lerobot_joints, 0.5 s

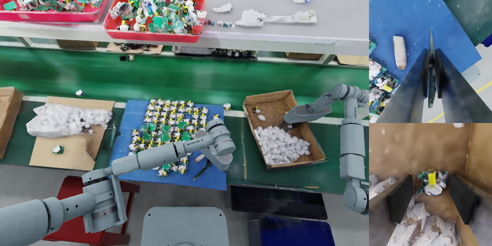R joints 151 -69 -83 -55 14 91 -24, 635 -528 25, 9 1 -100, 12 -99 0, 52. L joints -136 -116 161 -64 -19 92 -26, 429 -111 63, -7 -8 -99, -74 -67 10, 8. Base. Head 0 62. Camera 220 -2 815, 47 0 -88, 0 -100 0
{"right_j1.pos": 150.7, "right_j2.pos": -69.5, "right_j3.pos": -82.6, "right_j4.pos": -55.1, "right_j5.pos": 13.7, "right_j6.pos": 91.0, "right_j7.pos": -24.0, "right_grip.pos": 60, "left_j1.pos": -136.3, "left_j2.pos": -115.6, "left_j3.pos": 160.7, "left_j4.pos": -63.6, "left_j5.pos": -19.3, "left_j6.pos": 91.6, "left_j7.pos": -25.7, "left_grip.pos": 9, "forward.pos": 0.0, "left.pos": 0.0, "turn_left.pos": 0.0, "pan.pos": 0.1, "tilt.pos": 61.9}

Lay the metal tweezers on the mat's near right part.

{"right_j1.pos": 150.7, "right_j2.pos": -69.5, "right_j3.pos": -82.6, "right_j4.pos": -55.1, "right_j5.pos": 13.7, "right_j6.pos": 91.0, "right_j7.pos": -24.0, "right_grip.pos": 59, "left_j1.pos": -136.6, "left_j2.pos": -115.6, "left_j3.pos": 161.6, "left_j4.pos": -60.4, "left_j5.pos": -20.0, "left_j6.pos": 88.4, "left_j7.pos": -25.3, "left_grip.pos": 0, "forward.pos": 0.0, "left.pos": 0.0, "turn_left.pos": 0.0, "pan.pos": 0.0, "tilt.pos": 61.9}
